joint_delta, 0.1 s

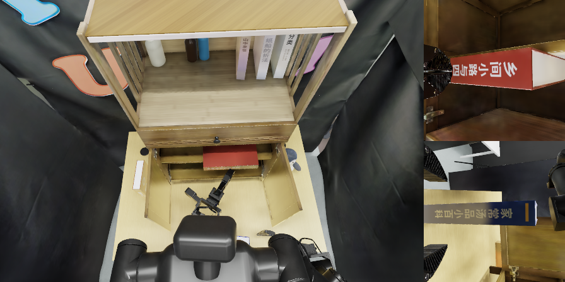R joints 24 -38 20 -51 -30 -69 75, 84 -225 127, 13 96 -24, 99 -13 0, 86. L joints 11 16 -50 -120 85 -17 10, 381 -105 375, 84 -55 -1, 1 -1 100, 0. Camera 24 -26 1427, 44 0 -90, -3 -100 -2

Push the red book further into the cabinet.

R500500500500500500500499 L492497503506505503501500
